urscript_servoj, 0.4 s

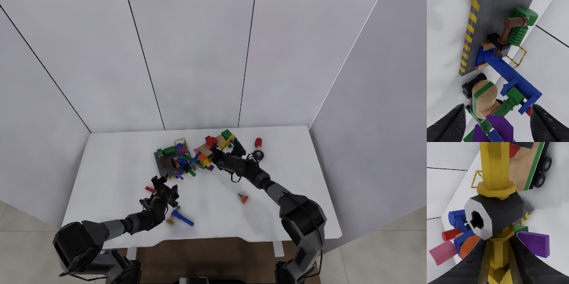R joints 34 103 -72 30 17 43, 401 -14 201, 54 53 -66, -34 -58 -74, 16. L joints -45 82 -27 -68 -36 -82, 313 163 154, 85 -9 -52, 48 53 69, 57. Camera -105 -28 1071, 56 1 -83, 2 -100 -1
servoj([0.5852, 1.7945, -1.2503, 0.5221, 0.3051, 0.7477]) # right
rq_move(215) # right
servoj([-0.7900, 1.4251, -0.4673, -1.1930, -0.6254, -1.4355]) # left
rq_move(109) # left

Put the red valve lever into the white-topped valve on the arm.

servoj([0.6019, 1.7853, -1.2403, 0.3948, 0.2779, 0.8465]) # right
rq_move(255) # right
servoj([-0.3588, 1.4074, -0.5108, -0.9172, -0.0787, -1.2014]) # left
rq_move(151) # left
